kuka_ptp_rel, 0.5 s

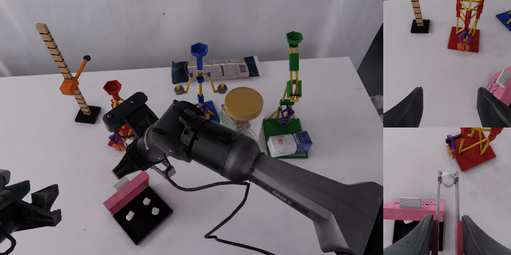R joints 59 111 -102 -5 55 14, 308 108 199, 36 37 -86, 67 -74 -4, 26. L joints 29 44 -29 -49 49 62, 233 293 213, 78 -15 -61, -19 -98 0, 47. Camera 3 5 707, 58 1 -82, -4 -100 -4

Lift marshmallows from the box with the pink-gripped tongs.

R: PTP_REL {A1 -7.00, A2 9.87, A3 -19.74, A4 3.62, A5 -3.58, A6 -9.29}
R: GRIP(21.0)
L: GRIP(47.6)
